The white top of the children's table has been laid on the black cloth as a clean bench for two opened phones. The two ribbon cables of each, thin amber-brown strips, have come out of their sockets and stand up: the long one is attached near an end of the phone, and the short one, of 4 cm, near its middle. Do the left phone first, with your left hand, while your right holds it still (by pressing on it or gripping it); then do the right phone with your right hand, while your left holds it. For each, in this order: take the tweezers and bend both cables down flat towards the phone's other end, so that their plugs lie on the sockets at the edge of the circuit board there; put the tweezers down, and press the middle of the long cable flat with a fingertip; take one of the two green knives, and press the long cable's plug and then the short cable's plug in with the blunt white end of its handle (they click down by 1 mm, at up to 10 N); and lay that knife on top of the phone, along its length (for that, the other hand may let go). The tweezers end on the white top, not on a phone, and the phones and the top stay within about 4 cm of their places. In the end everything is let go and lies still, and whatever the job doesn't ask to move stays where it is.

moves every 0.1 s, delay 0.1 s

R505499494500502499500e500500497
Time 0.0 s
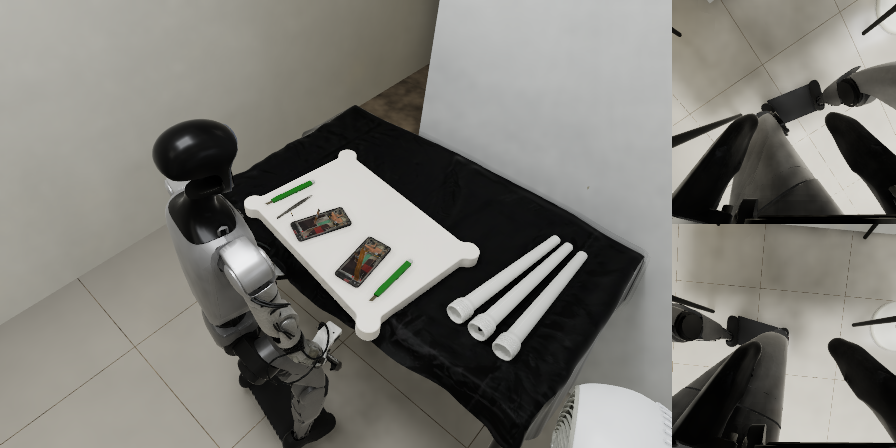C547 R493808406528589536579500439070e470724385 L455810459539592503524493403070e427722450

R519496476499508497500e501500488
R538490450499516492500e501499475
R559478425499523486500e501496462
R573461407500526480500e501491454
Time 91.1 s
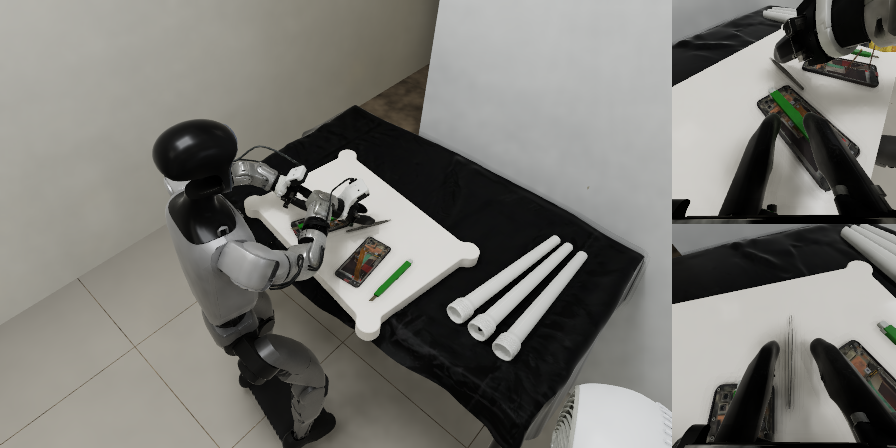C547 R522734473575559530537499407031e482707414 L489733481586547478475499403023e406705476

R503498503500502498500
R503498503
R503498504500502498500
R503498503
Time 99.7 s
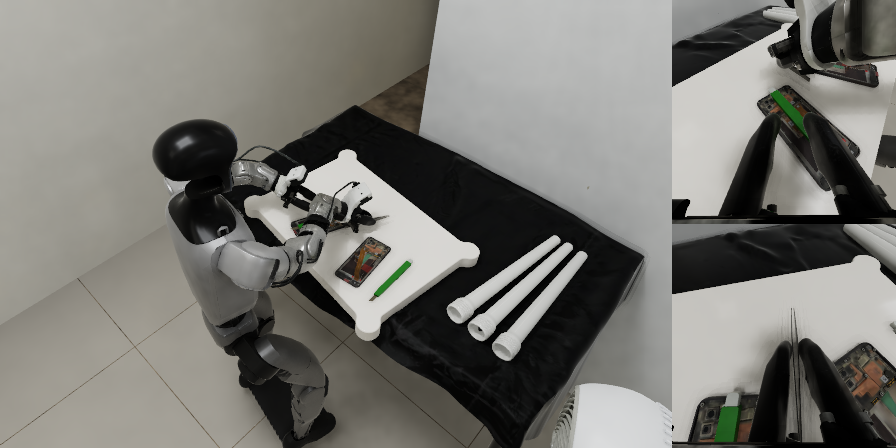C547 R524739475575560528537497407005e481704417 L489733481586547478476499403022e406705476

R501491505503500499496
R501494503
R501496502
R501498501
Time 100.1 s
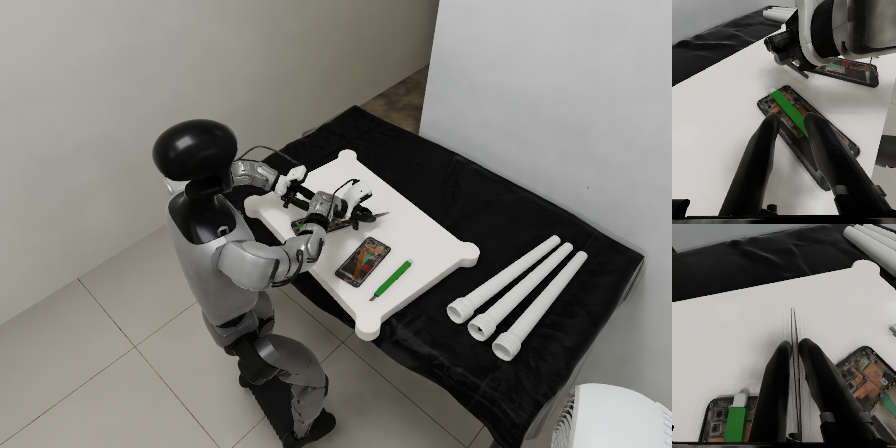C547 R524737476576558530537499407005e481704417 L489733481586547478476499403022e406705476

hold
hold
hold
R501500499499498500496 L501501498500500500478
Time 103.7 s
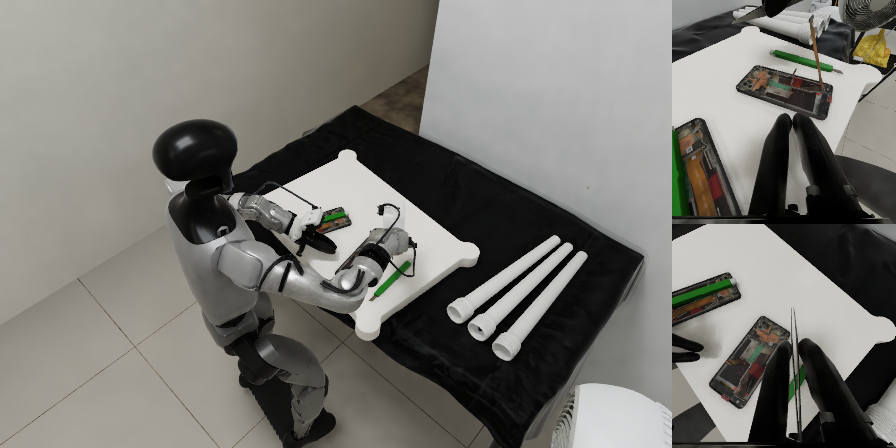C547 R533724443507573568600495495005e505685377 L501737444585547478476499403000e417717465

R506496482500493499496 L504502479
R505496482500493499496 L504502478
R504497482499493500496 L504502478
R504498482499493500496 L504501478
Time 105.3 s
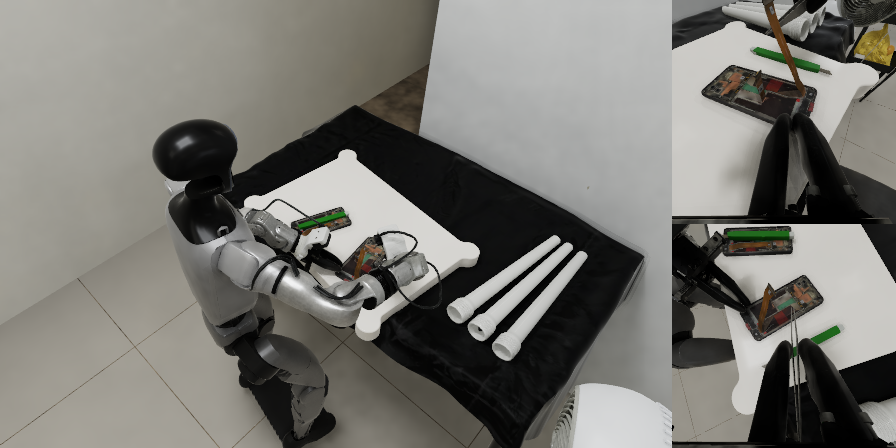C547 R527726423477577559593498538005e503682369 L504741434585548480477501403000e423720458

R499503484500496500496 L499503491
R502502488 L499501491
R502502489500499499496 L499502491
R502502489499499499496 L499502491
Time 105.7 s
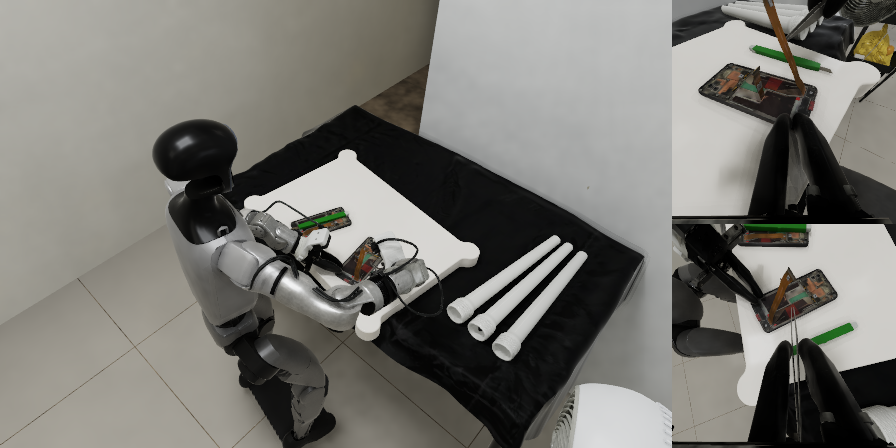C547 R525728419472577557590499545006e502683367 L504742434585548480477500403000e422720458

R501502488499499499495 L499502491
R501502489499499499495 L498504491
R501502489499499499495 L498504491
R501502490 L497505491
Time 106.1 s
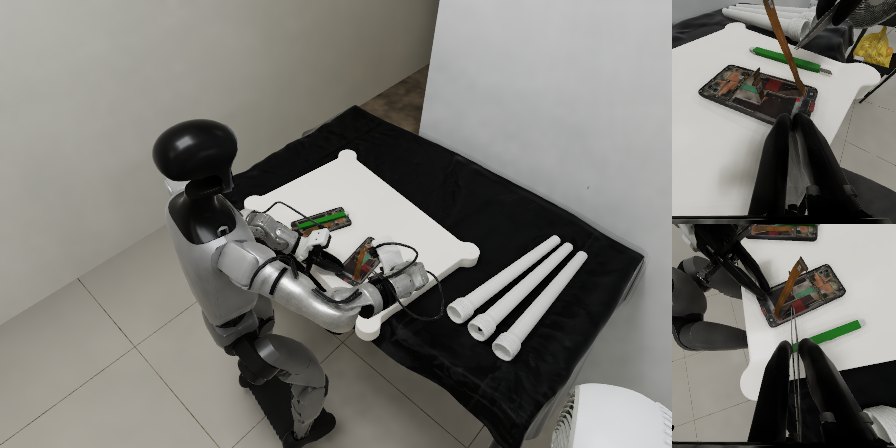C547 R524729417470578555588500548006e501683366 L505742434586547479477501403000e422720458

R503501491500500499495 L497505491
R503501492 L497506491500502502500
R502501493500500500495 L496506491500502502500
R503501493 L496506491500502502500
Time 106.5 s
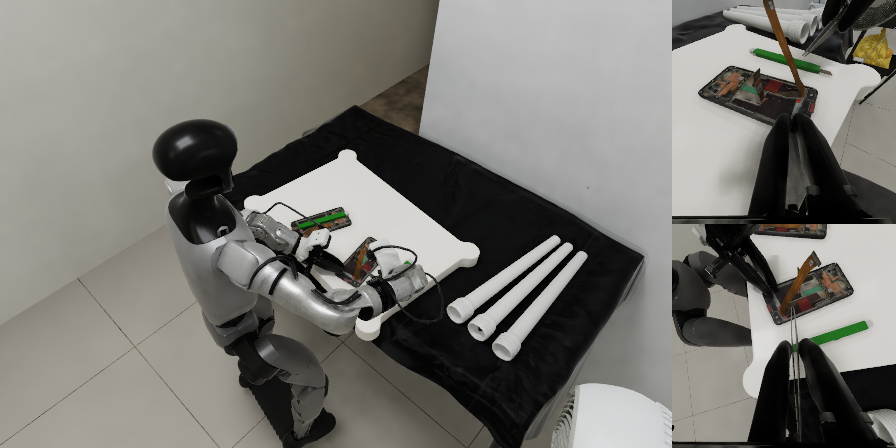C547 R522730415468578554586500551006e501683365 L505742434587546479477501403000e422720458

R504500493 L496506491500503502500
R504501494499502499495 L496507491500503503500
R504501493 L496506492500502503500
R504501493499501499495 L496506494500502503500
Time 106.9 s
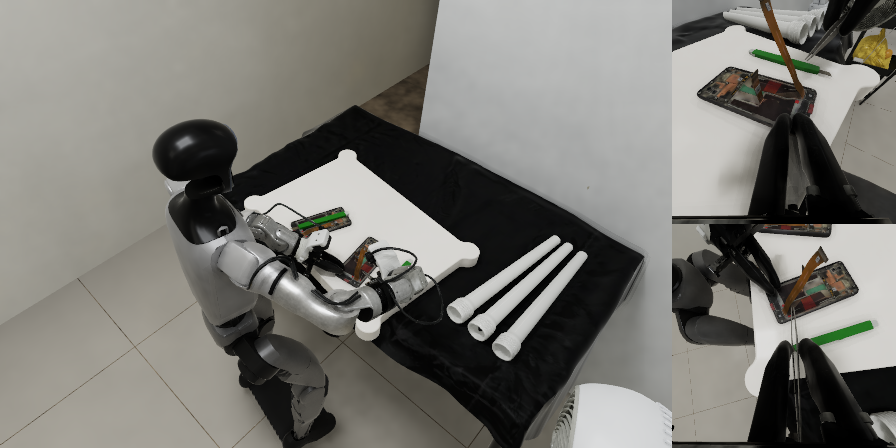C547 R522730414467578553585501552006e501683365 L505742433587545479476501403000e422721458

R503501493 L496505495
R503501494 L496505496
R503500494 L497505497
R504500494500502499495 L497504498
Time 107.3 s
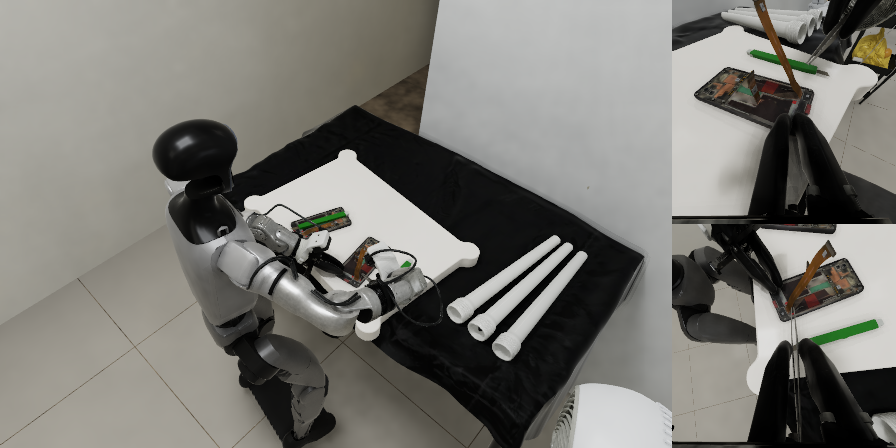C547 R521731413466578552585501553006e501683365 L505742432587545479476501403000e422721457

R503500494 L497505498
R503501494500501499495 L497504498
R503501493 L497504498
R503501493500501499495 L497504498
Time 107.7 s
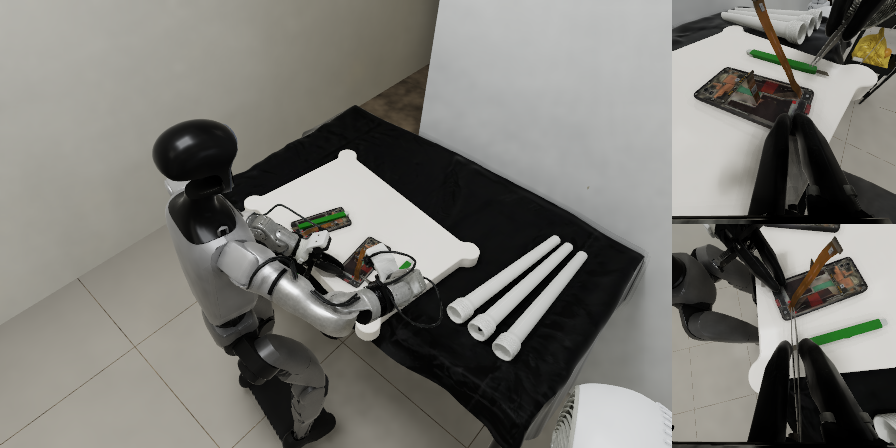C547 R520731413466578552584501554006e500683364 L505742432587545479476501403000e422721457

R503501493499501499495 L497505498
R504500494 L497504498
R504500494 L497504499
R504499495 L497504499
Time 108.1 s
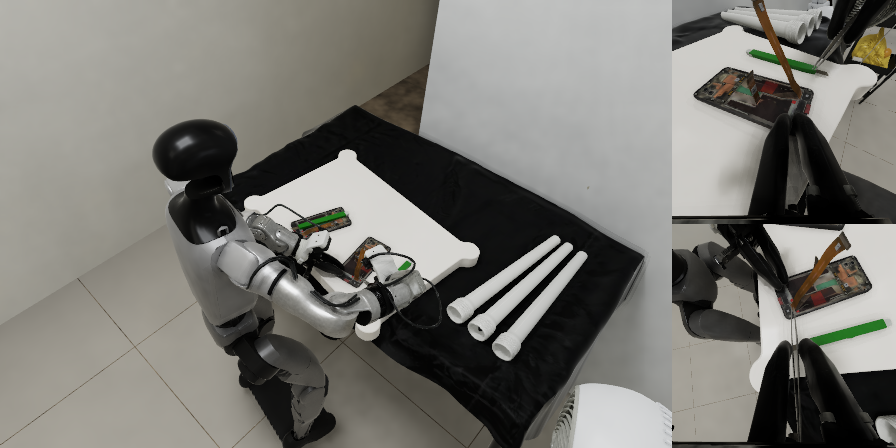C547 R520732412465579551583501555006e500683364 L505742432587545479476501403000e422721457

R504499495 L497504499
R505500495 L497505499
R505500495e501495500 L497505499
R505499497e501495501 L498504499
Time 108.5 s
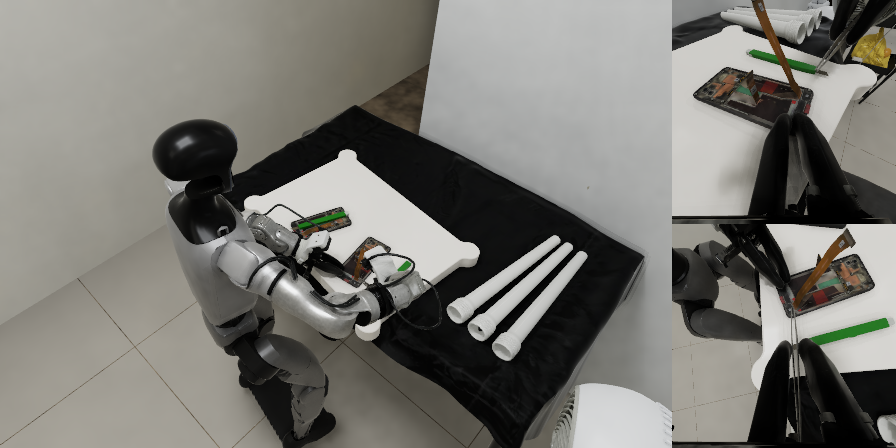C547 R520732411465579550583501556006e500683364 L505742432586545479476501403000e422721457

R502499499 L498504499
L497505499
R502498501 L497504499
R502498501 L498504499
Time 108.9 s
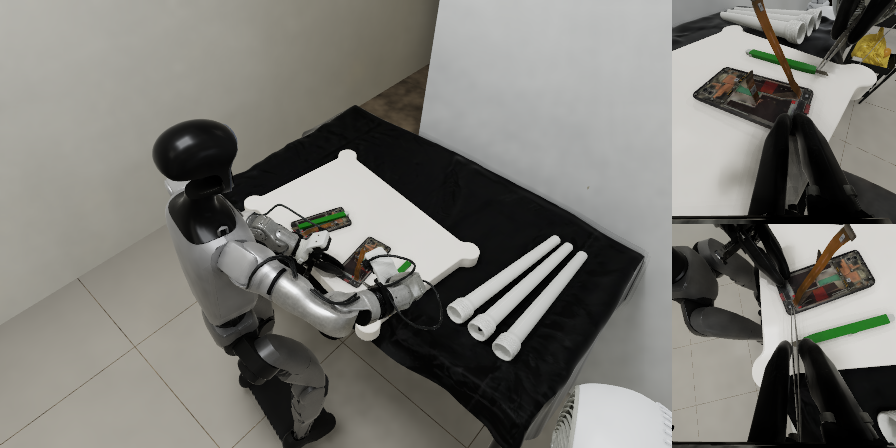C547 R520732410466579550584501555006e500682364 L505742432586546479476501403000e422721457

L497504499
L497505499
L497505499
L497504499
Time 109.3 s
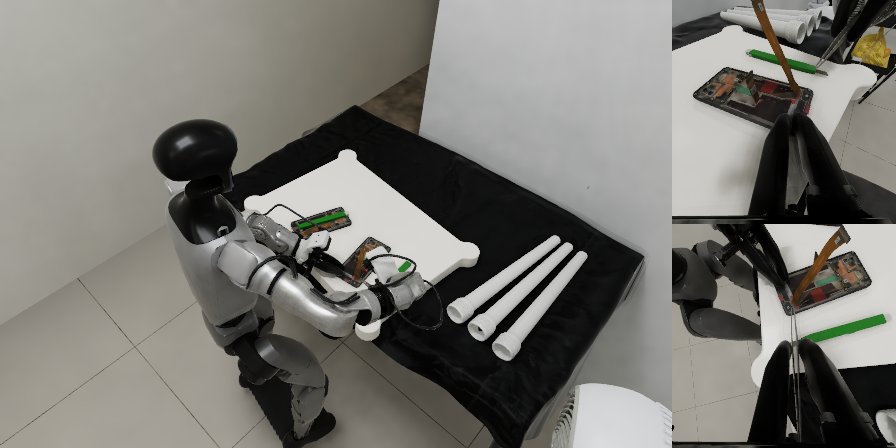C547 R520732411466579551584501554006e500682364 L505742432586546479476501403000e422721457

L497505499
L498504499
L498504499
R501499499 L497505499
R498499502 L497504499
R495499505 L498504499
R492501509 L498504499
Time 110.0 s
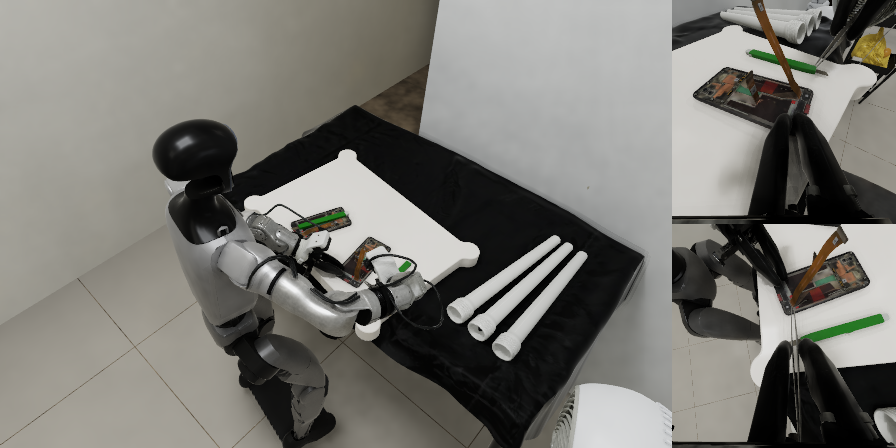C547 R521732411467579551584500554006e500682364 L505742432586546479476501403000e422721457

R489502511 L497504499
R489502511 L497505499
R489502511 L498504499
R495503512 L498504499
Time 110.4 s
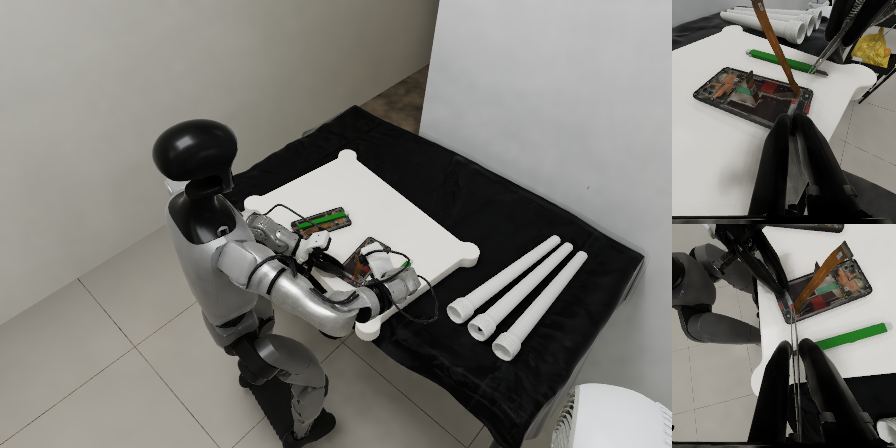C547 R517732415467579551584500554006e500682364 L505742432586546479476501403000e422721457

R499505513 L497505499
R504506513 L497504499
R508507510 L498504499
R509508509 L498504499
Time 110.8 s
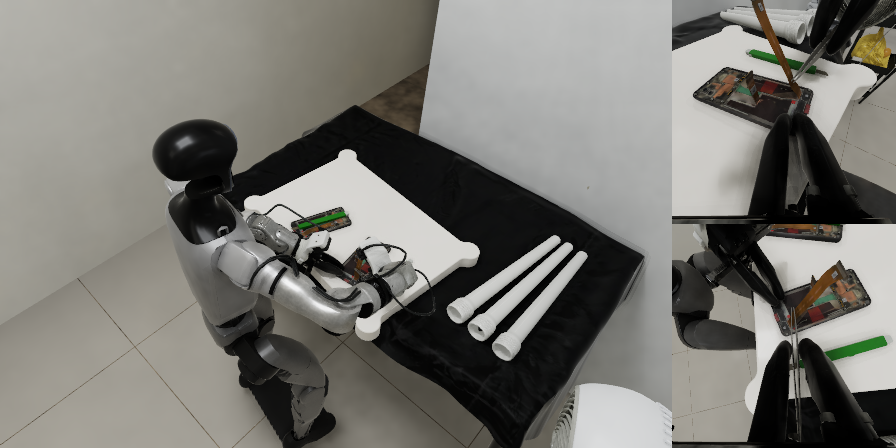C547 R517733419466578552584501554006e502683366 L505742432586546479476501403000e422721457

R509508510 L497504499
R510507510 L497504499
R510507510 L497504499
R510507509 L498504499
